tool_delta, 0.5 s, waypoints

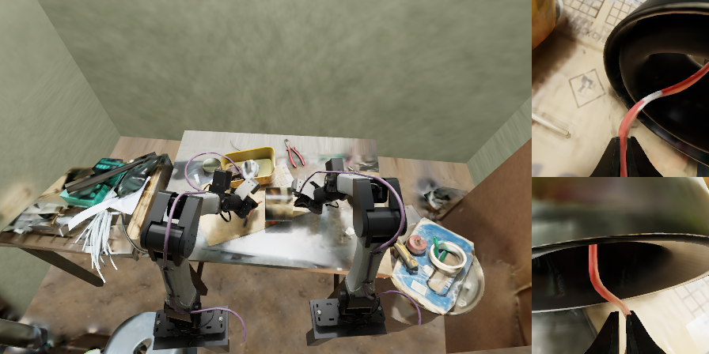R 114 884 496, -69 71 11, 17 1 99, 4. L -41 889 496, 65 70 31, 63 -25 -74, 4. Camera 933, 0 82 57, 100 0 0

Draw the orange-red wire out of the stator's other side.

R501500500501500500496 L500500495499500500523
